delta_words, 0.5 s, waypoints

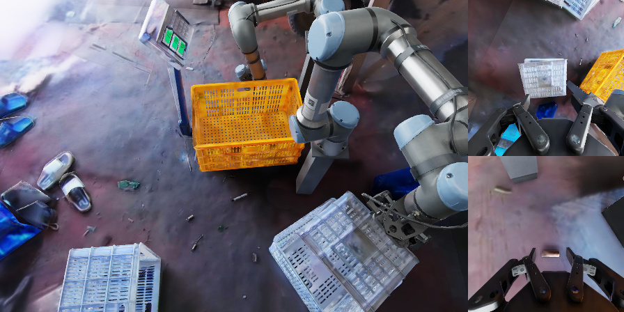R 179 1725 1302, 44 88 -16, -35 0 -94, 69. L 402 793 193, 0 100 0, -54 0 84, 88. Camera 1749, 0 89 45, 100 0 0

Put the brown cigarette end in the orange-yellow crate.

R right 3 down 7 tipaway 0 close 37 L right 0 tipaway 0
